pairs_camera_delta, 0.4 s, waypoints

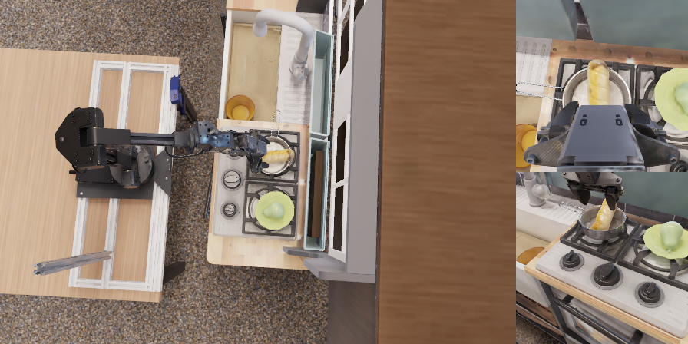R 12 -43 942, 49 12 87, 2 99 -14, 49. Camera 1033, 0 -13 -99

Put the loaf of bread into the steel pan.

position x=-13 y=-4 z=-34 rotation rx=+0.1 ry=+0.5 rz=-1.0 grip=+1
